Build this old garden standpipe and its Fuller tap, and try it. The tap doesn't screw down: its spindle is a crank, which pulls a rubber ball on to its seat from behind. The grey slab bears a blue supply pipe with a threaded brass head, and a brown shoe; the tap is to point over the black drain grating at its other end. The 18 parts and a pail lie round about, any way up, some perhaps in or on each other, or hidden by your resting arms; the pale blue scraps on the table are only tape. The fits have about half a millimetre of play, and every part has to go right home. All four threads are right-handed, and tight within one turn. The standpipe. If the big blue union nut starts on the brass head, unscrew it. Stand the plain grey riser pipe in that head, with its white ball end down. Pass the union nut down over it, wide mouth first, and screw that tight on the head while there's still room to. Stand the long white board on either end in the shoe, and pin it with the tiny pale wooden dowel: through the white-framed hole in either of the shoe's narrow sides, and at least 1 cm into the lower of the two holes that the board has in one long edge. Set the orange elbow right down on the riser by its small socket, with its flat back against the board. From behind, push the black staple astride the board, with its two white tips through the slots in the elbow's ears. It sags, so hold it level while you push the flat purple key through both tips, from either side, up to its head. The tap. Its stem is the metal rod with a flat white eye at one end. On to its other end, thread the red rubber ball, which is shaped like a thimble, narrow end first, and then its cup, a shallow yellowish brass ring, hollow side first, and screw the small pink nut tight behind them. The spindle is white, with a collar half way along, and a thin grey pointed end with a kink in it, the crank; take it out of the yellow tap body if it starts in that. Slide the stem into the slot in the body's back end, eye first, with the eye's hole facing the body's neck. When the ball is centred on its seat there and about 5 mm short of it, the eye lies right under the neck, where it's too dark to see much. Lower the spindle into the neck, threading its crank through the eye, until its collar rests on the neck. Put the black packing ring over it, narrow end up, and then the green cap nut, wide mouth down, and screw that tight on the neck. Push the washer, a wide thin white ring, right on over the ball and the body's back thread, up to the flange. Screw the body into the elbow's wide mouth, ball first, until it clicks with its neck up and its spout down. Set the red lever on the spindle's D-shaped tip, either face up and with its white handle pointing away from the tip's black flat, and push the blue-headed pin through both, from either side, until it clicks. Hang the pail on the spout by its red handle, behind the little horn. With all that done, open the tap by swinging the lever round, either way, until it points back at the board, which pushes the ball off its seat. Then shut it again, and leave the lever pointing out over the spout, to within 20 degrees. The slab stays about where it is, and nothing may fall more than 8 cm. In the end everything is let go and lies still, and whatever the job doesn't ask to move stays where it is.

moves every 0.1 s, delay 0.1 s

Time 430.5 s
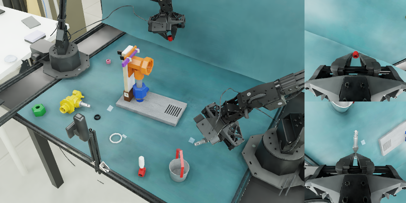C543 R550686406470594518451469581006 L523665528521597514404518521022

R491497522498515508495 L490477499493480495490
R490496524499515509495 L490477499493480495490
R489496526499515509495 L490478499493480495490
R488495528499515510495 L490478498493480494490
R487493528499515510495 L490478498493480494490
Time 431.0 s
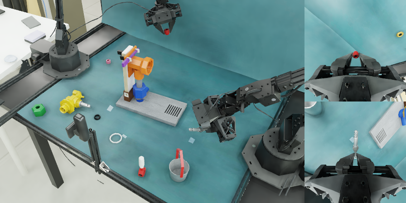C543 R548687417465591524477467592006 L519657529524596511405525484022

R486492528500514510495 L490478498493479495490
R485492527500512510495 L490479499492479495490
R485492526500512509495 L490479498492480495490
R485491528500512510495 L490479499492480495490
R485491530501512511495 L490479499492480495490
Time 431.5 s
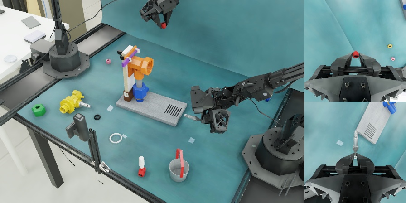C543 R545686427461587530500468595006 L516649529527596509417528451022

R485491532501513511495 L490479499492480495490
R485490531501512511495 L490479499492480495490
R486490529502510510495 L490480498492480495490
R487490528502509509495 L491480498492480495490
R486490529502509510495 L491480498492480495490
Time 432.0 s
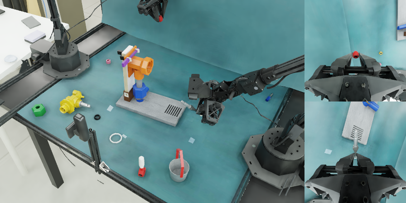C543 R542685438457582537520468593006 L512641529530595507440525424022

R485490530502510511495 L491480499491480495490
R486490532502510511495 L490479499491481495490
R486489532503509511495 L491480499492482495490
R488490524502506508495 L494485499495488496490
R490490522502505508495 L495486499495489496490
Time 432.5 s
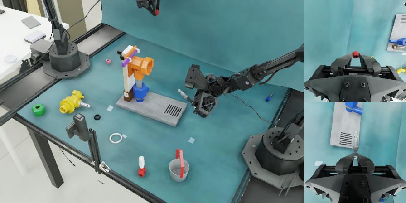C543 R539684449454577544537471588006 L508634529534594505465518408022

R489490520503504507495 L496486499494488496490
R490490520503504507495 L495486499494488496490
R491490516503502505495 L497489499496493497490
R491491514503502505495 L498490499497494497490
R492491514502502505495 L498490498497494497490
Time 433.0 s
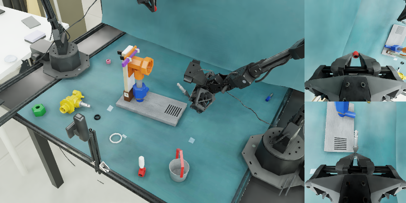C543 R538684453452574547543473586006 L506631529536593504480512403022

R491490515503502506495 L498489499497493497490
R491490515503502505495 L498489499496493497490
R491490515503502505495 L498488500496493497490
R492490513503502505495 L499488500497495497490
R493490511503502504495 L501490499499497497490
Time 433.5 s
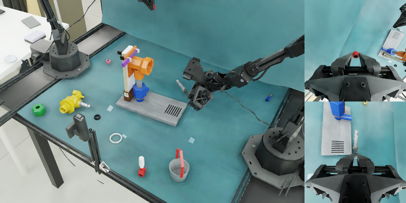C543 R537683457451572549547474584006 L505629529537593503491507401022

R494491508502501503495 L501493499
R494491506502500503495 L502494499
R494492506502500503495 L502494499
R495492506502500502495 L502495499
R494492506502500502495 L502495499
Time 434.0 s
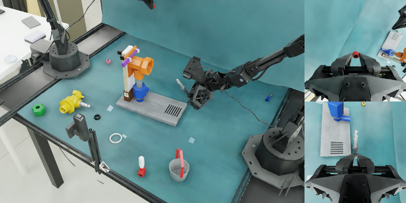C543 R537683457451571550548474584006 L505628529537593503492506400022

R494491506503500502495 L502495499
R494491506503500503495 L502495499
R494491506502500503495 L502495499
R494492506502500503495 L502495499
R494492506502500502495 L502495499
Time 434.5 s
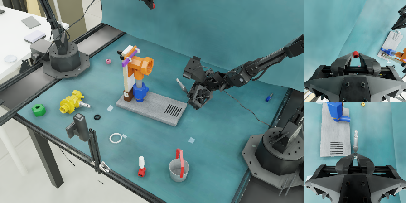C543 R536683458451571550548474584006 L505628529537593503492506400022

R495492506502500502495 L501496498
R495492506502500502495 L501498498
R495491506503500502495 L500499498
R492490516503503506495 L497493498496493499490
R489489526503506509495 L494487497492486497490
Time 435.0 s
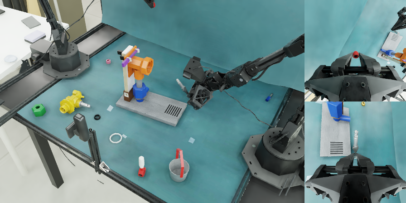C543 R536683458451571550549475584006 L505626529539592503495506400022

R488488532504507511495 L491484495490483497490
R487488532504507511495 L490483495489482497490
R487487531504506511495 L489484493489481497490
R488487529504506511495 L489486490488481498490
R488486530505506511495 L489489487489484499490
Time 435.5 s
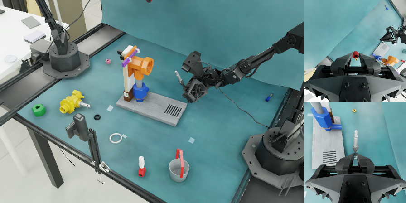C543 R534682469448564557560480577006 L500619526544590500525488404022

R488486532505506512495 L490493485489487500490
R487486533505506512495 L490495481488487501490
R488486534505506512495 L490498478487485503490
R488485532506506512495 L490501475487485505490
R489485531506505511495 L490503474487485506490
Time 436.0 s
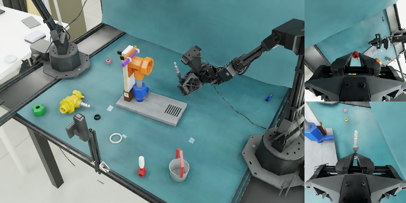C543 R530682480446554564569486571006 L496615519544590494549471418022

R489485530506505511495 L492506475487486507490
R489484530506505512495 L495508477488487507490
R489484532506505512495 L499511479489488509490
R488483534507505513495 L502513480490487510490
R489483533507505513495 L508517483490486512490
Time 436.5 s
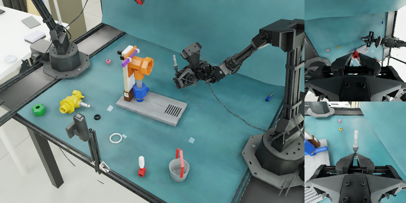C543 R528681491444544570576493565006 L494616510538591487569462438022

R489481532507504513495 L512518486491485512490
R489481534508504513495 L514518490491484512490
R488481536509504514495 L515518492492483512490
R491482526507503510495 L516519495492483512490
R494482516505502507495 L516519496493483512490
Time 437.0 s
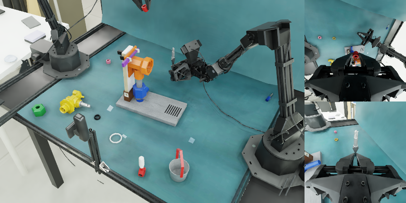C543 R525680502443532576580500560006 L498621506530594483586466463022

R496484509504501504495 L515518497493483512490
R496484506504500503495 L515517499494482512490
R496483506504500503495 L516517500494482511490
R496483506504499503495 L516517501494482511490
R496483506504499503495 L516518501494481511490
